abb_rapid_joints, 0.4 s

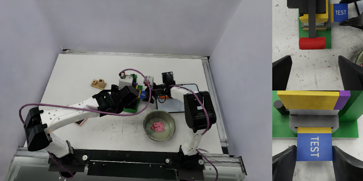R joints 13 107 60 -6 -52 -48, 372 -95 62, 18 86 -48, 98 -18 4, 55. L joints -60 90 76 -39 -36 -36, 266 11 193, 76 -14 -64, -19 -98 -1, 78. Camera -152 -48 935, 54 1 -84, 3 -100 1
T_ROB_R: MoveAbsJ [12.7,107.2,60.4,-5.7,-51.8,-48.1], vmax, fine, tool0;
T_ROB_R: g_MoveTo 55.3;
T_ROB_L: MoveAbsJ [-60.1,89.5,75.9,-39.1,-35.7,-36.1], vmax, fine, tool0;
T_ROB_L: g_MoveTo 78.0;

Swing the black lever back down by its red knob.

T_ROB_R: MoveAbsJ [3.0,104.2,58.8,-19.4,-57.3,-62.7], vmax, fine, tool0;
T_ROB_R: g_MoveTo 14.9;
T_ROB_L: MoveAbsJ [-56.2,91.1,90.1,-53.9,-36.6,-36.5], vmax, fine, tool0;
T_ROB_L: g_MoveTo 77.9;
